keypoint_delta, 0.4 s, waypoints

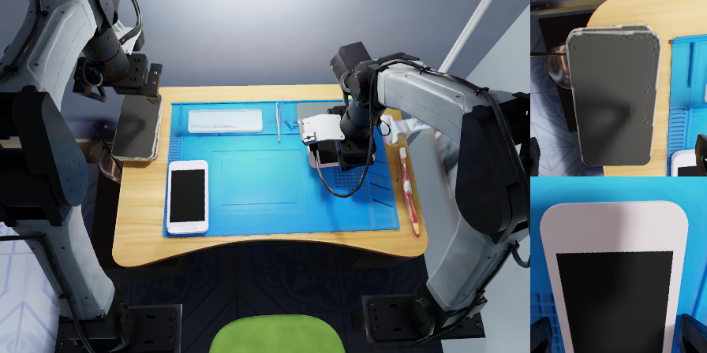R 182 707 348, -5 100 -2, -12 1 99, 79. L -238 621 412, 0 100 4, 100 1 -4, 98. Camera 723, 3 93 37, 100 -3 0

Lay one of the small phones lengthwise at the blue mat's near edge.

R499499501494501556509500445 L500500500504501499495501500
